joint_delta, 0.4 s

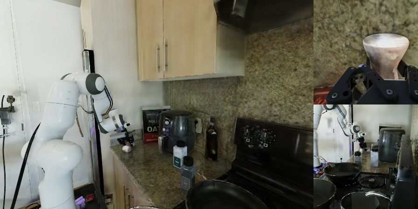R joints 33 18 4 -127 -37 154 29, 487 343 29, 32 -6 -95, -58 78 -25, 58. Camera 27 -648 530, 61 78 -14, 79 -62 -2

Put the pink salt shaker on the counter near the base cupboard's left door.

R498498504499508496494530
